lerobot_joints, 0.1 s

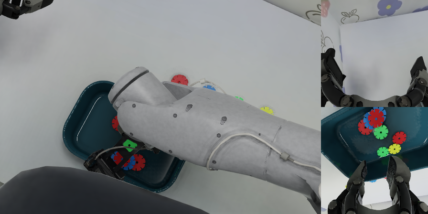R joints 0 -88 -22 -87 -47 -57 42, 291 69 98, -8 6 -100, 44 90 2, 38. L joints 82 -84 -117 -118 62 -34 -70, 460 349 243, 79 -20 -58, -26 -96 -3, 121. Camera 193 -10 1037, 17 7 -98, 37 -93 0
{"right_j1.pos": -0.1, "right_j2.pos": -87.9, "right_j3.pos": -22.5, "right_j4.pos": -86.7, "right_j5.pos": -46.9, "right_j6.pos": -56.6, "right_j7.pos": 42.2, "right_grip.pos": 31, "left_j1.pos": 82.2, "left_j2.pos": -84.2, "left_j3.pos": -116.6, "left_j4.pos": -117.7, "left_j5.pos": 61.8, "left_j6.pos": -34.0, "left_j7.pos": -70.0, "left_grip.pos": 100}

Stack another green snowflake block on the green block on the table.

{"right_j1.pos": 0.9, "right_j2.pos": -96.8, "right_j3.pos": -31.2, "right_j4.pos": -80.6, "right_j5.pos": -62.9, "right_j6.pos": -56.4, "right_j7.pos": 22.7, "right_grip.pos": 31, "left_j1.pos": 82.2, "left_j2.pos": -84.2, "left_j3.pos": -116.6, "left_j4.pos": -117.7, "left_j5.pos": 61.8, "left_j6.pos": -34.0, "left_j7.pos": -70.0, "left_grip.pos": 100}
